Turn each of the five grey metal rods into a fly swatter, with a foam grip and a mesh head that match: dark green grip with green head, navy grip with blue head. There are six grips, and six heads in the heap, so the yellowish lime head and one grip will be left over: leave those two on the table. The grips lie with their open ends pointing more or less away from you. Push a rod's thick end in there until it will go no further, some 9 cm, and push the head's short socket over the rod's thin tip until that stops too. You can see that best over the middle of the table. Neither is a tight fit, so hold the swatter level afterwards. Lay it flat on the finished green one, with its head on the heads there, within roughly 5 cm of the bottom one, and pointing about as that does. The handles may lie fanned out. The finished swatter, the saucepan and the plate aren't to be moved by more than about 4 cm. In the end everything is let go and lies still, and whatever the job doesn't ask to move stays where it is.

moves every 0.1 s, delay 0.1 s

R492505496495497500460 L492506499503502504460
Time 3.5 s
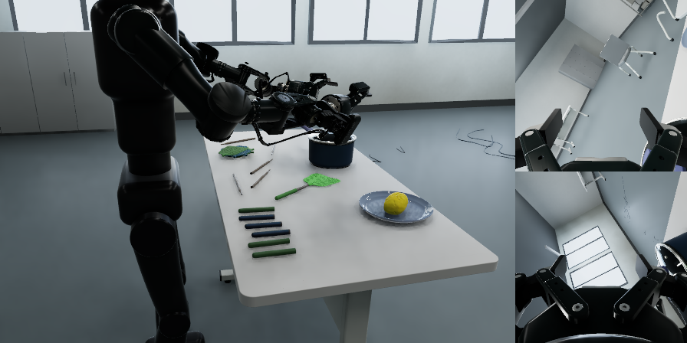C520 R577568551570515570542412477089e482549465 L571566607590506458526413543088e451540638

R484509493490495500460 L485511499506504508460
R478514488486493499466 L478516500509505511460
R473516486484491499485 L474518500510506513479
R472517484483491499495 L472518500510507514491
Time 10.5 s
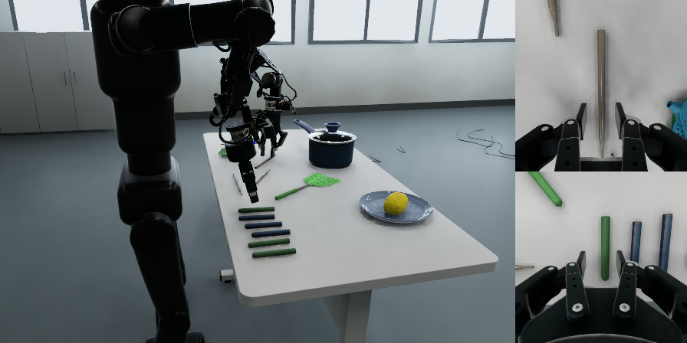C520 R501619507526596503487500599043e499502482 L509625617493599486588500453036e472513622

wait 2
R502503500 L500501501500499500500
R504505499500499499500 L500503501
R505506499 L499504500
R503507499e500500512 L499504499
R501508500e500501514 L500505498
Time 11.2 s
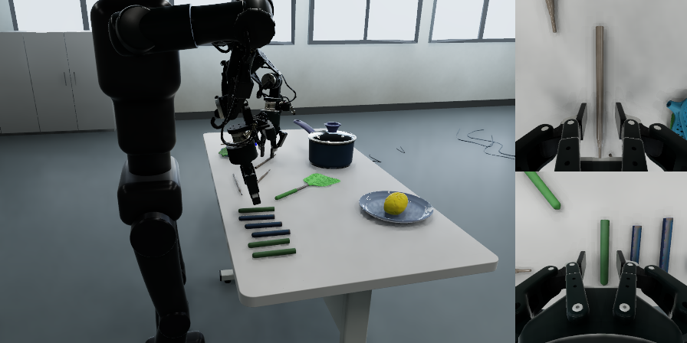C520 R501622507526596503487500599043e500503483 L509627618493599486589500454036e472514622

R502504501 L501504498
R501504500 L500503498
R500507499 L500502498e502500493
R500506500 L500501497e503499493
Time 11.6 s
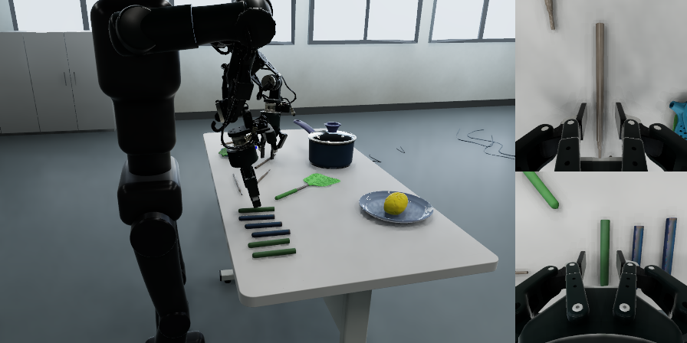C520 R502624507527596503486501599043e500504486 L509628617493599485589500454036e472515621

R500506500 L501500499
R500507500 L502500498
R500505500 L501501498
R500503500
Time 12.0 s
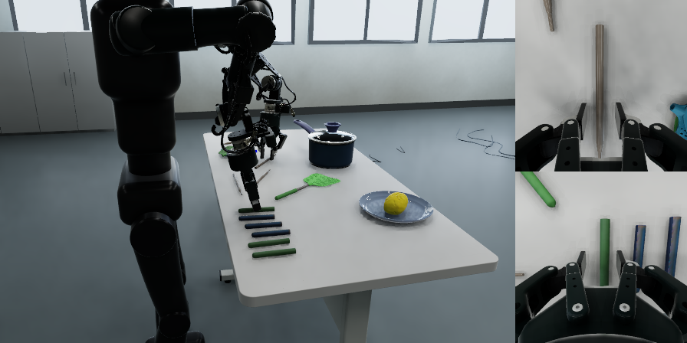C520 R502626507527596503486501599043e500506486 L509628617493599486589500453036e472516620

R500503500 L500502499
R500503500 L499503499
R500503500 L499503499
R501502500 L499503499
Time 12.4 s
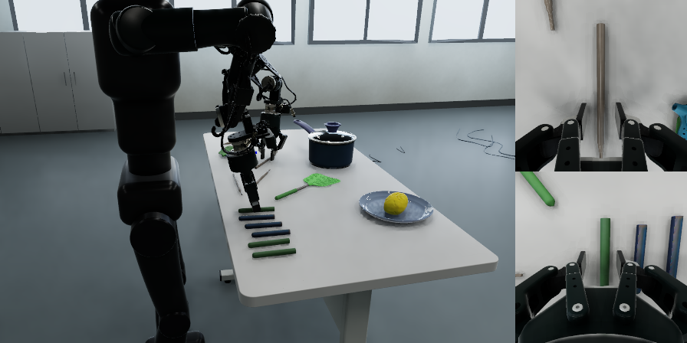C520 R502626507527596503486501599043e500506486 L510629617493599486588500453036e472516620

R501502500 L499503499
R500503500 L499503499
R499503500 L499502499
R500503500 L499502499
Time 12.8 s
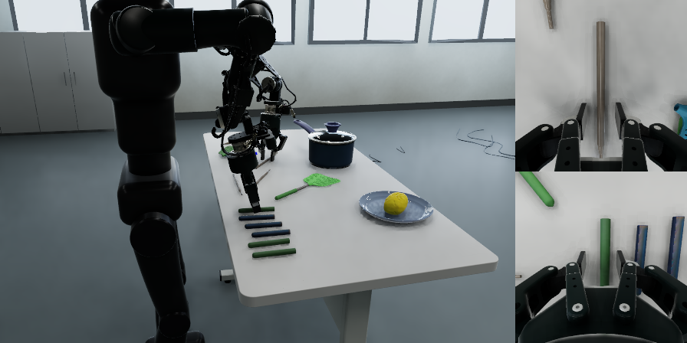C520 R502627507527596503487501599043e500507486 L510629617493599486588500453036e472517620

R501503500 L499503499
R500503499 L499503498e502501494
R500500500 L500500500
R500500500
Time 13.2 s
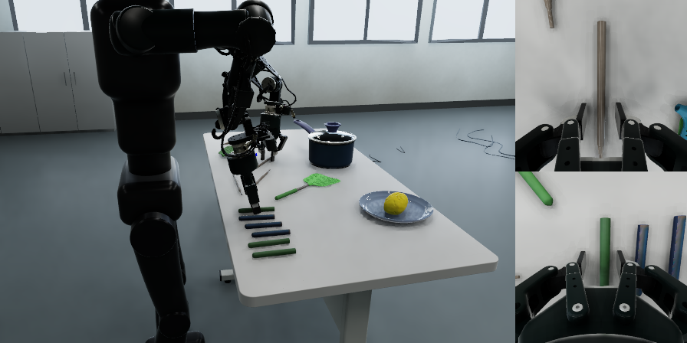C520 R502628507527596503486501599043e500508486 L510630617493599486589500454036e472518619

hold
hold
R500501498
R500502496
R500502496
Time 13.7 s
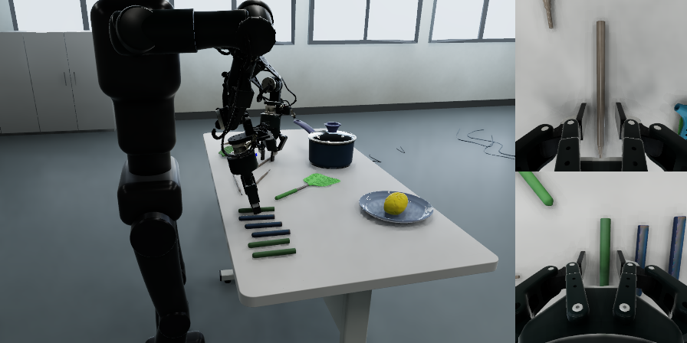C520 R502628507527596503486500599043e500508486 L510630618493599486588500453036e472518619

R500502498
R500502499
R501502499
R500500500
hold
R500499500
hold
R500498500 L500499500
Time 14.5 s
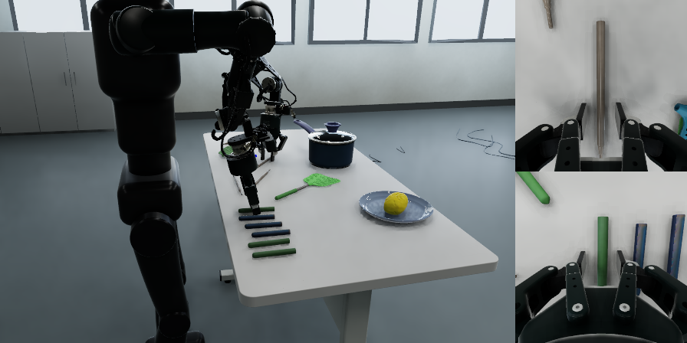C520 R502628507527596503486500599043e500508486 L510630618493599486588500453036e473518618

R501497500
R501498500500500500460 L500499500500499500464
R501499499500500500460 L501499500500499500464
R500500499500500500472 L500500500500499500477
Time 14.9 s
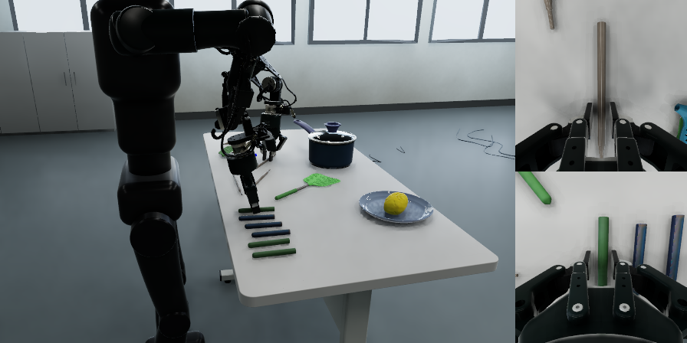C520 R502628507527596503486500599021e500507486 L510629617493599486589500454016e473517618

R500500499500500500488 L500500500500500500492
R501500500500500500488 L500500500500500500492
R501500500500500500488 L500500500500500500492
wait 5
R500485501 L499489500
R500470501500498500490 L499477500500499500492
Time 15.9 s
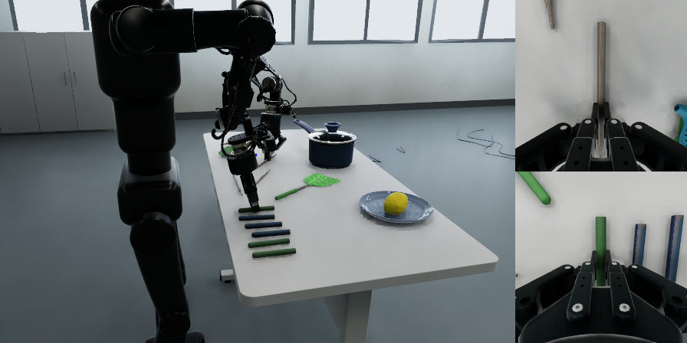C520 R502626506527596503486501599013e500505486 L509628617492599485589500454009e473514619

R503473507500490499490 L498472498500493499492
R506482512500483499490 L494474495500488498492
R506492514499481499490 L490484491500486499492
R506497514499481499490 L490492490500485499492
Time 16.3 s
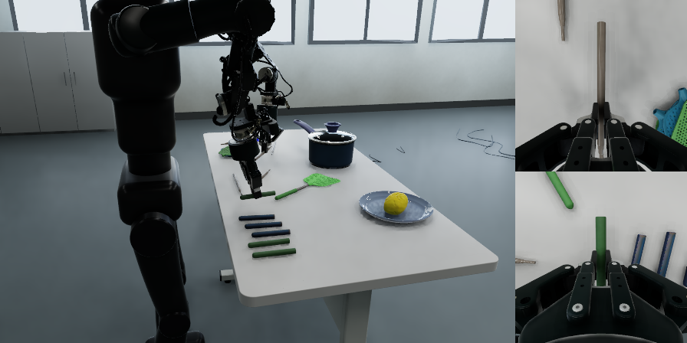C520 R504618511526596509466501594013e498497487 L506620615496599485595499468009e473503620

R505500514499481499490 L488497490500484499492
R505500513499481499490 L488498490500484499492
R505500513499481499490 L488498490500485499492
R506500513499481499490 L488498490500485499492
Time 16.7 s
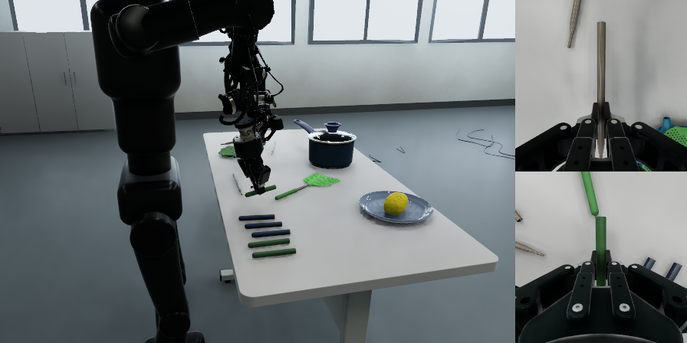C520 R507618517524596514444502583013e498495491 L502619611500599485599498488009e472497621

R506500513500481499490e500501500 L488497490500484499492
R506500513500481499490e501503497 L487498490500484500492
R504501513500483499490 L487498490500485500492
R504501514499482499490 L488498490500485499492
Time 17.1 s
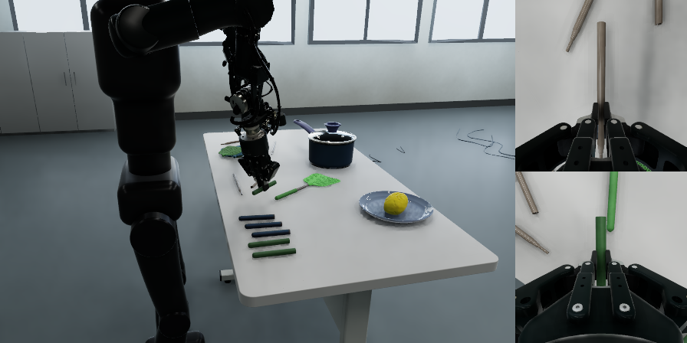C520 R510617523521596521423503563013e497495493 L497619607505599486599497511009e471494622

R504501513499481499490 L488498490500484499492
R506500514499481499490e501504498 L487498490500484499492
R505500513499481499490e502505495 L487499490500485499492
R505500514501483500490 L487499490500485500492
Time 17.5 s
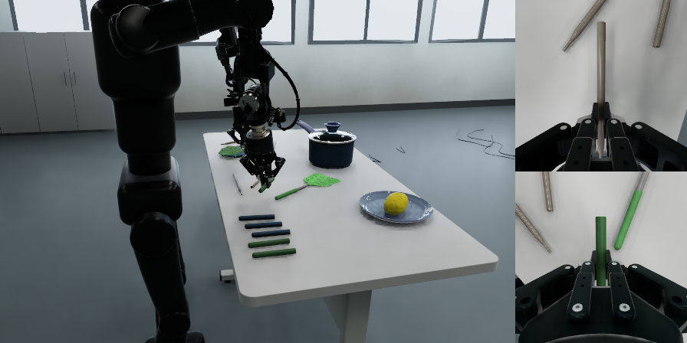C520 R513617530516596524408506538013e497495495 L493619603509599488594495534009e470493624

R504501513500482500490 L486499490500485500492
R505501513499481499490 L485499490500484499492e497505510
R505501513499482499490e501507501 L485500490500484500492e497507510
R505501514499482499490e502509498 L485500490499484500492
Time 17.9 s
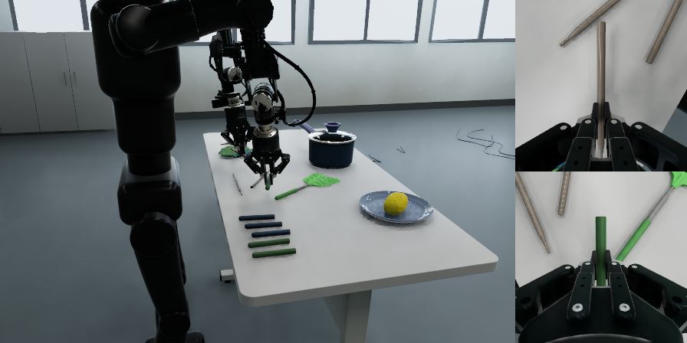C520 R515617537509596528401506511013e497496497 L488618599513599491583494555009e469494626

R504501514500483500490 L486500490500485500492
R504501514500482500490 L485500490500485500492
R503502515500481499490 L488502485499486499492
R502502515500483499490e501511503 L491504483499488500492
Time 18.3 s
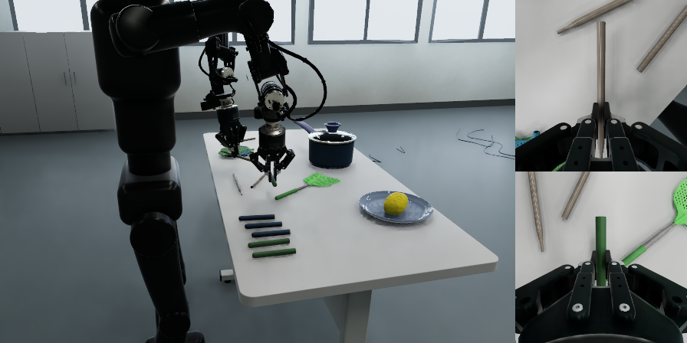C520 R517617544502596529402508480013e497499498 L483618595517598495566493575009e469497627

R499502511500489500490e502511497 L494504487500493501492
R497502510500497501490 L499503491e506500486
R495503508 L502503493e506498486
R493502510 L505502495
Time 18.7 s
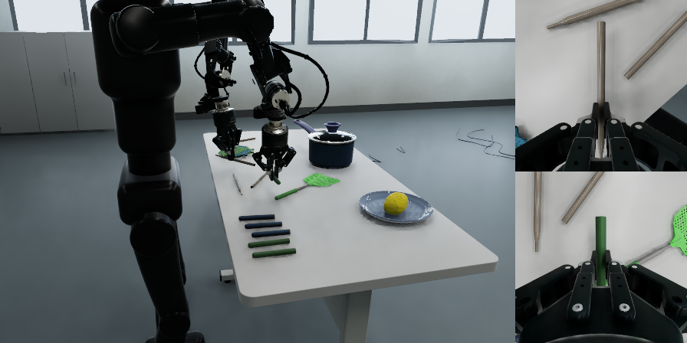C520 R517617548500596528405508471013e497502499 L481620591516599496561494579009e471499624

R494502508500499500490e503509494 L504502496500499499492
R495502508e503510492 L504502495
R495503507501500501490 L503502495
R496503507 L503502495
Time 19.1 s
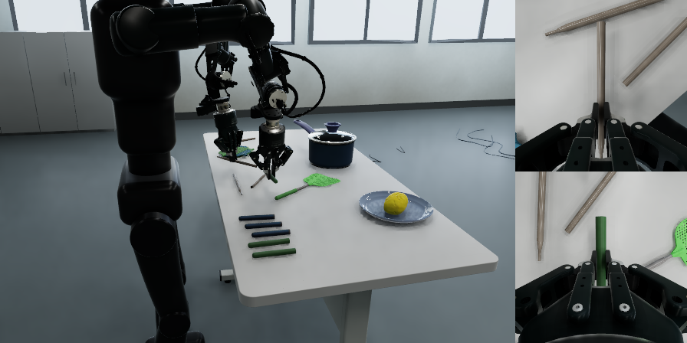C520 R516618551500596528405508470013e498505499 L483620589517598496560493579009e472499622

R496502505 L501501498
R496501502e501504497
R497501501e501504496
R497501500
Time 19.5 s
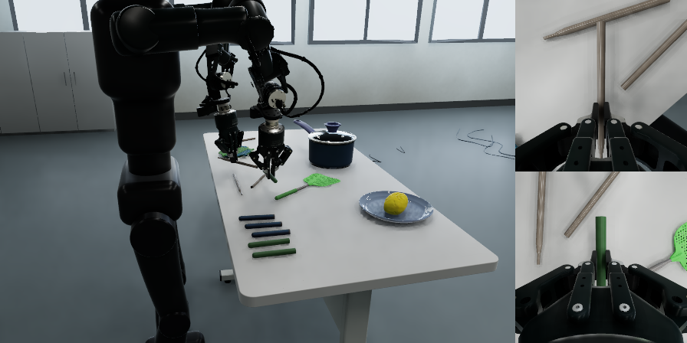C520 R515618553500596528405509469013e498506499 L483621589517598496560493579009e472500621

R497501500
R498501500
R498501500
hold
hold
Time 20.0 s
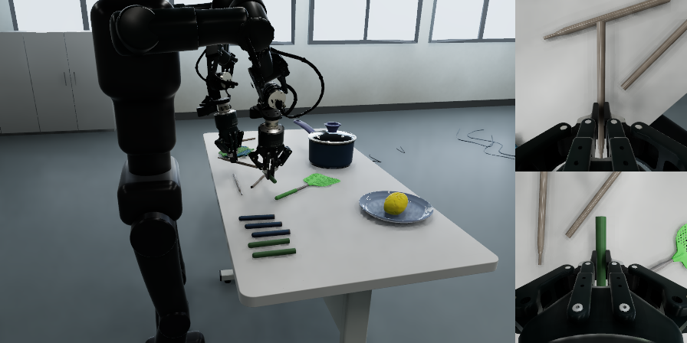C520 R515618552499596528405508469013e498506498 L483621589517598496560493579009e472500621

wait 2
R495499509501499501490 L508498494
R490498517 L515496487
R492499513 L514495482
R498499505e502506494 L507496483
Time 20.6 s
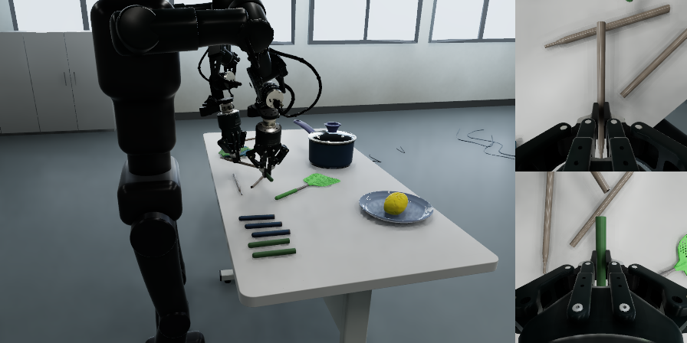C520 R511618557497596529405507468013e498507499 L486620585516599496560493580009e473500618

R502499500e503507489 L503498486
L503499488
L502499490
L501499492e500505501
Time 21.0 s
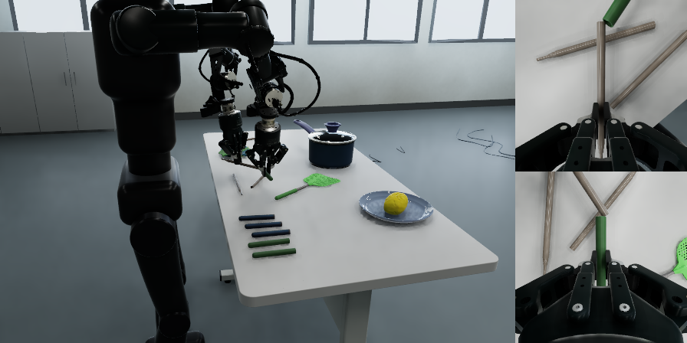C520 R512618557498596529405507468013e498509498 L487619581516599496560493580009e474500615

L500498493e500504503
Re502506492 L498497493
Re502507491 L497500493
L497505492
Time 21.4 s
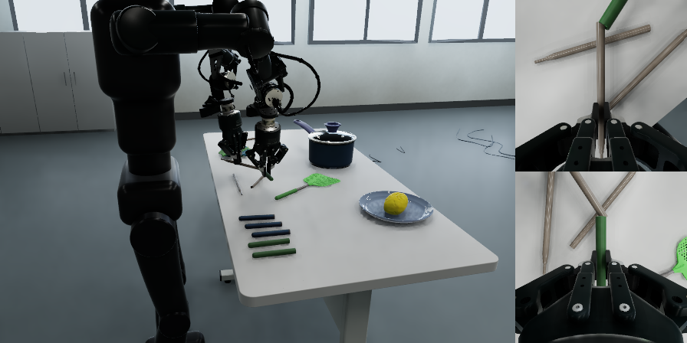C520 R512618556498596528406508468013e498509497 L487619579517599497560492580009e474501615

L496501491
R500499503 L495496492
R501499503502499500490 L498497493499504501492
R502499503502498500490e501506494 L501501495499506500492
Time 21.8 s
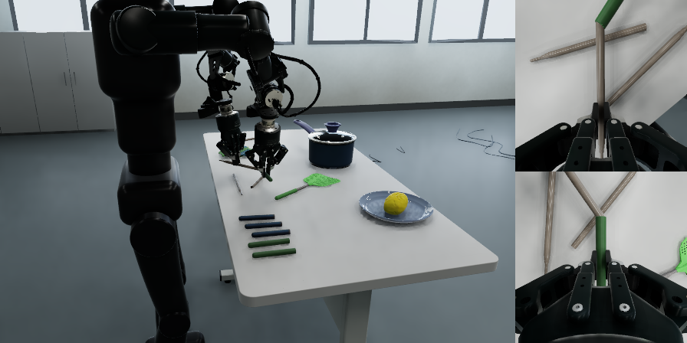C520 R512618556497596528406507468013e499510496 L486619578517599498560492579009e474502615

R503498503501496500490 L506501499498510500492
R503498504501495500490 L509500502498514501492
R504498506501494499490 L513498504499515500492
R503498506501493499490 L514498503499514500492
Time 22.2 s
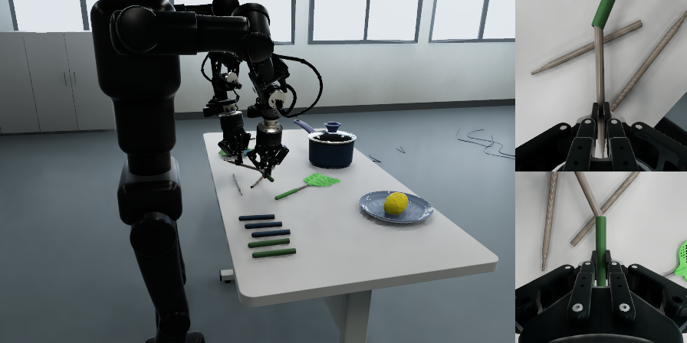C520 R512618556495596528407507463013e499511496 L488620580515599495573492568009e474501615

R502498505501495500490 L510498500499508500492e498501507
R501498505501497500490 L509498499499507499492e498502508
R500499504501496500490e500505498 L510499498498508499492
R501498504501496500490e500505498 L509499498498507500492
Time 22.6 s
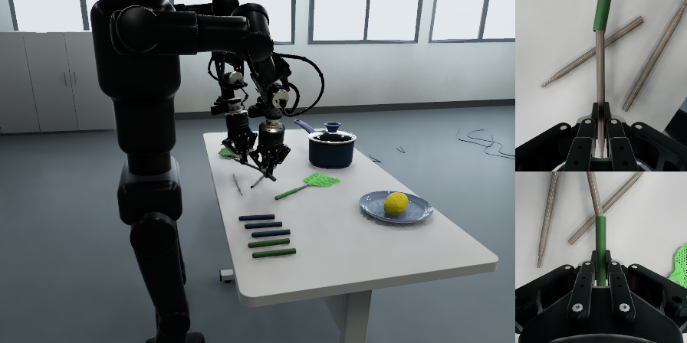C520 R513618557494596528410507457013e498511497 L492620581514599493582492557009e473500617

R500499504501498500490 L508499498498506500492
R501499504501498500490 L509498498499505499492
R500499503501498500490 L509498498499505499492
R500500502500498500490 L509498497499505500492
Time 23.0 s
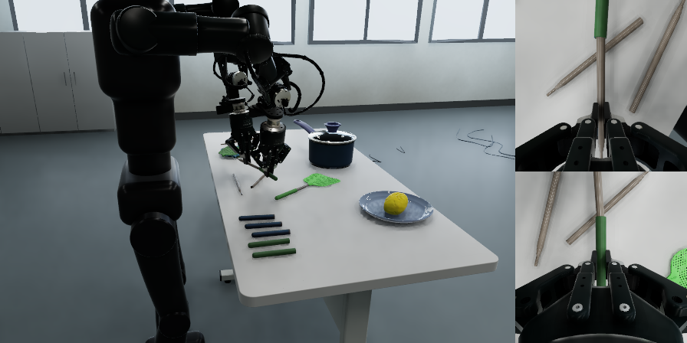C520 R514618558493596529412508453013e498512497 L494620582514599491586493550009e473500618

L507499497
L505499497
R498500501 L503498497
R498500501 L503498497
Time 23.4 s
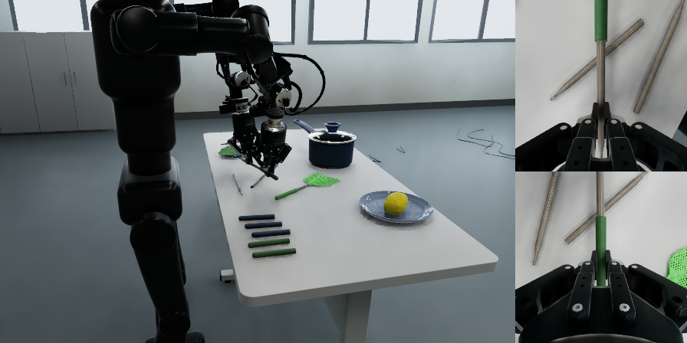C520 R514618558493596529412508453013e498512497 L496620582512599490588494548009e474500617

R498500501 L503498497
R498500501 L503499497
R498500501 L503499497
R498500501 L503498497
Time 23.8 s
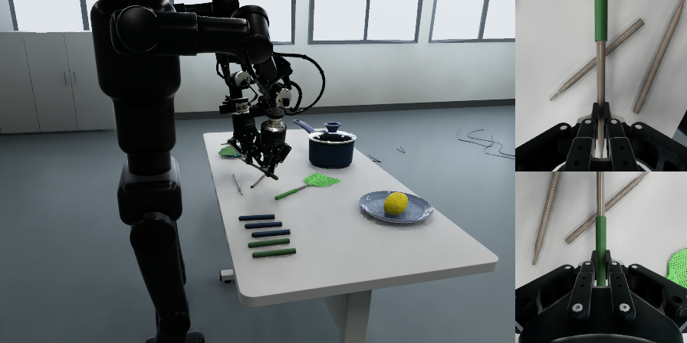C520 R514618558493596528413508452013e498512497 L496620581512599490588494547009e474499617

R498500501 L503498497
L502497497503500501492
L501496497506500503492
L503497495503501501492
L504498494
R501501498 L504499493
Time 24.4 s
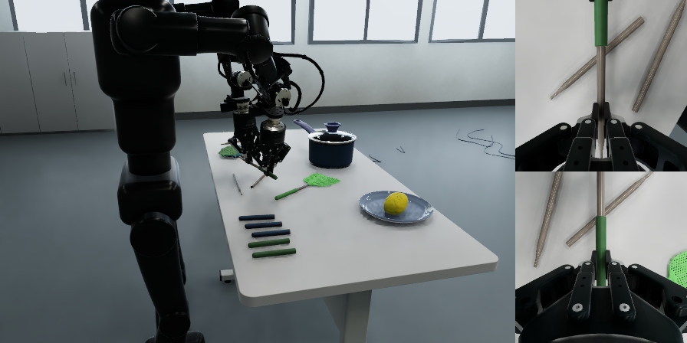C520 R513618559492595529413508452013e498512497 L496619581510599495588494547009e474499613

L505499491
L505499492
L505499492e502498490
L506499491e502498489
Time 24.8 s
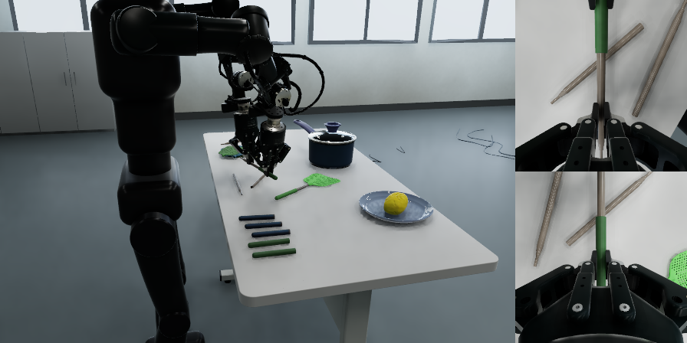C520 R513618558492596528413507452013e498512497 L496619579509599495588494547009e475499611

L506498491
L506498492
L506498492
L505499492
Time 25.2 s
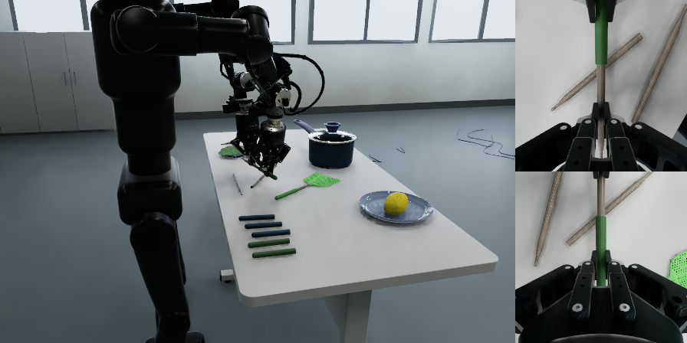C520 R513618558492596529413507452013e498512497 L498619576510599495588494547009e475499609

L505499492
L505499492
L504499493
L504499493
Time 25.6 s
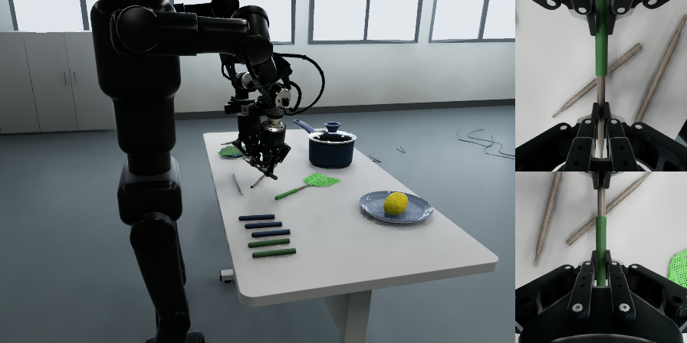C520 R513618558493596529413507452013e498512497 L500619574510599495588493547009e476500607

L504499493
L504500493
L504500493
L504500492
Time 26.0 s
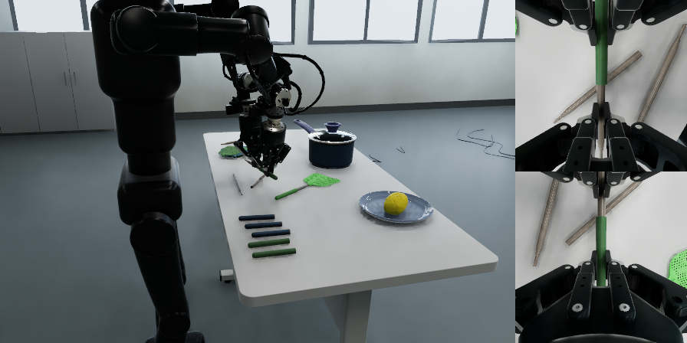C520 R514618558493596529413508452013e498512497 L501619572510599495588493547009e476501605

L504499493
L502499496500500500518
L501500498500500500518
L500500498500500500514
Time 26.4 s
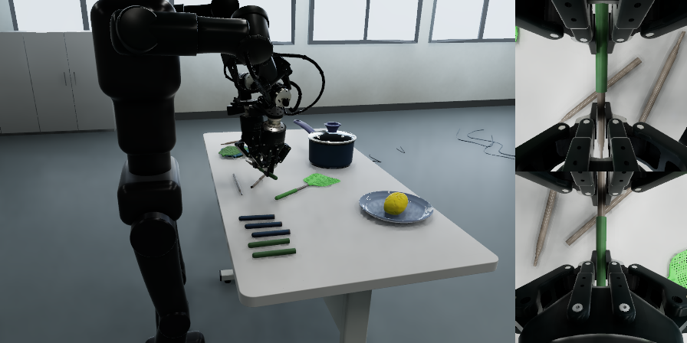C520 R514618558493596529413507452013e498512497 L502619570510599495588493547017e476501604

L500499499
hold
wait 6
R502500497 L497491505
R504499493 L494481510
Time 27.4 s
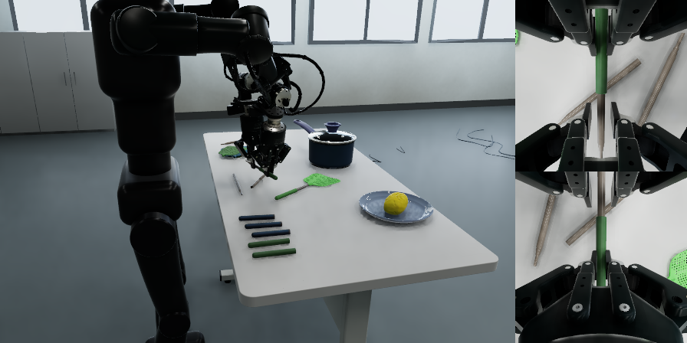C520 R513618558492595529413507452013e499512496 L501618570510599495588494547026e476499605

R507500488 L492484519499506500506
R508500486 L488491525498512500506
R509499484 L483497530497515501500
R510499482 L481499531496516501500
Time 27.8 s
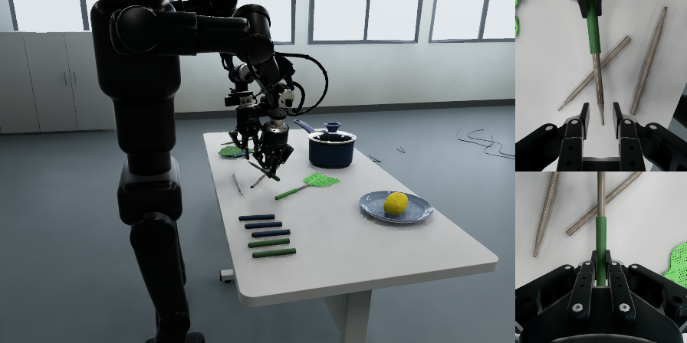C520 R515618554492595529413507452013e499511494 L497613578509599492594495535031e474494612

R512496481 L480500533497516502500
R512494481 L480500532497516502500
R513492481 L482500531497517501500
R512490481 L481500532497516501500
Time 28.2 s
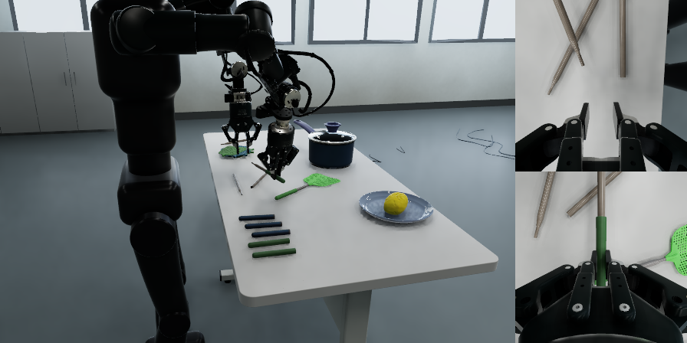C520 R519616547492595529413507452013e500509489 L488613590504599485600498510031e470490621

R511488483 L481500532497516502500
R511486484e499483494 L480501532497516502500
R510485485e499481496 L481501532497517501500
R510484486 L480501532497517501500
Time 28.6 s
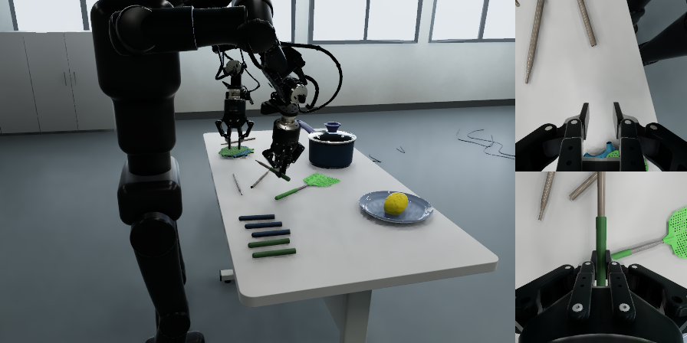C520 R523611540492595529413507452013e500504485 L479613604496598480598500479031e466487629

R508485488 L481501532497516502500
R507487489 L482501531497515502500
R506492493 L489501520498508501500e491502514
R505494495e498489505 L491506515498506500500e494507512
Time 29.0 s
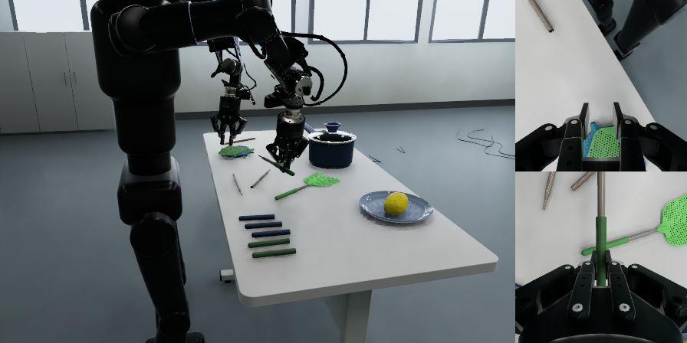C520 R525606537492595529412507452013e499499483 L471613615490597477592500460031e463488634

R504494495e498488507 L491509514498508500500
R505494496 L490510515499507501500
R503496497 L492508512499506501500
R502497497 L495509507499503501500
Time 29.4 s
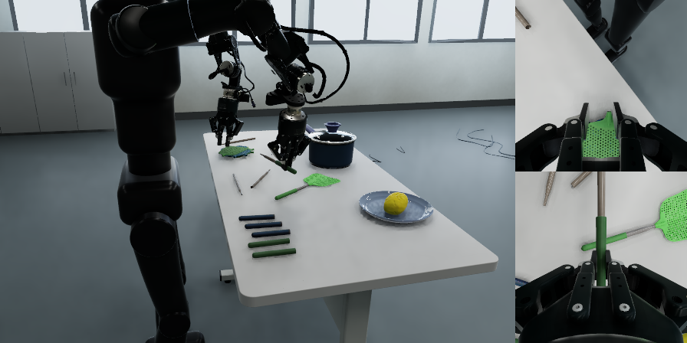C520 R526604535492595529413507452013e499496484 L468616619487596476587500451031e461490637

R502497497 L498510503
R502497498e498493507 L499510501
R502498498e498492509 L499509500
R503498498 L499508500
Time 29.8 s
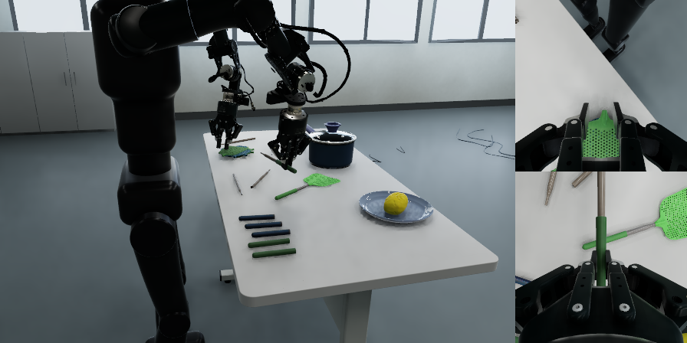C520 R526603534492595529412507453013e498495484 L468619621486596476586500450031e462493638

R502498499 L499508500
R502498499 L499507500
R501499499 L499504499
L499502499
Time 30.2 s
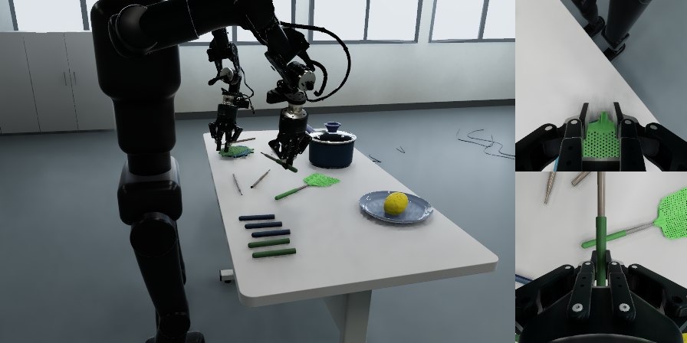C520 R526603534492595529413507452013e498494486 L467622621486596476586500450031e463496638

R502499499
R502499499
R502499499
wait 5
L500503500500501500500
L500506500
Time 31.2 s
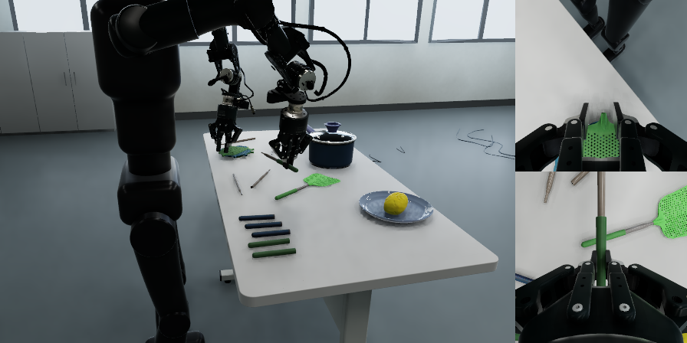C520 R526603534492596529413507452013e498494485 L467623621486596476586500449031e463497638

L500505500
L500505500
L501506500
L500506499
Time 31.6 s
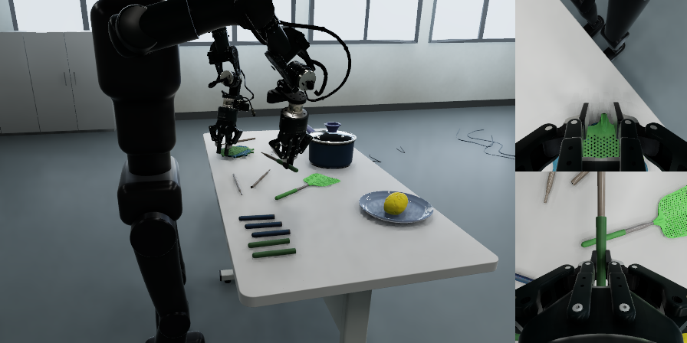C520 R526603534492596529413507452013e498494485 L467625621486596476586500449031e463498637

L500506499
L500506500
L500506501
L500506501
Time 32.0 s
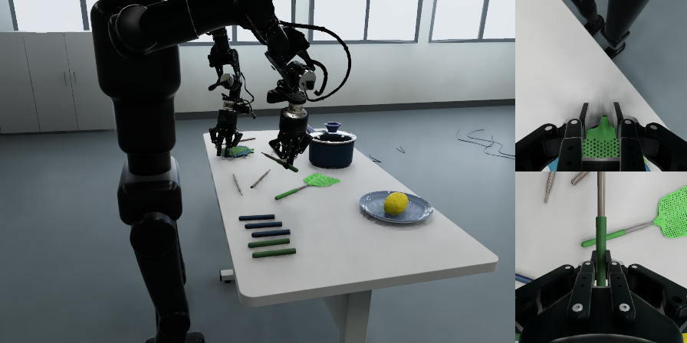C520 R526603534492596529413507452013e498494485 L467627622486596476586500449031e464501637

L500504503
L500502506
L500500505
L499500506
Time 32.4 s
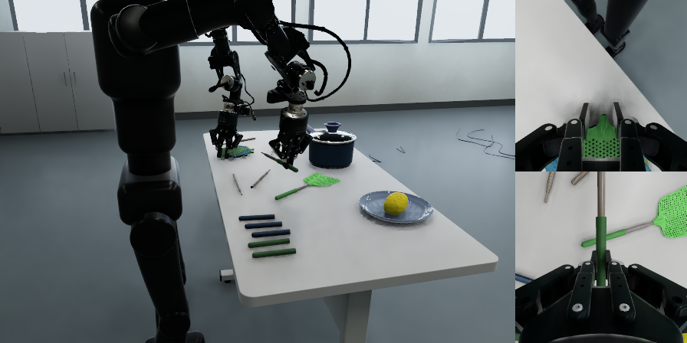C520 R526603534492596529413507452013e498494485 L468629623486596476586500448031e464502637

L500500507
L500500506
L500500506
L499500508
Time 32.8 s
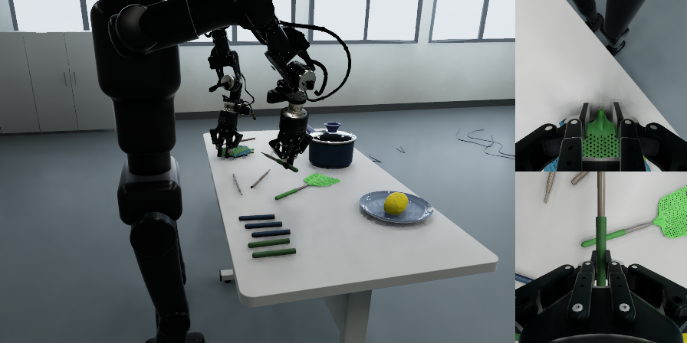C520 R526603534492596529413507452013e498494485 L468629624486596476586500448031e463502638

L499500507
L499500504501500500469
L500500502501500500469
L500500501500500500482
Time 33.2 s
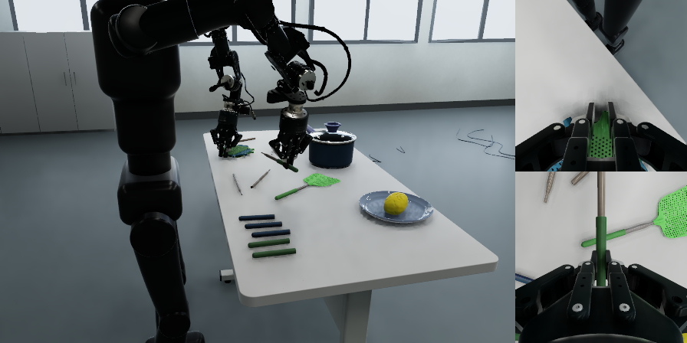C520 R526603534492596529413507452013e498494485 L468629626486596476586500448008e463503638

L499499500500500500493
L500499501500500500493
L500499501500500500493
hold
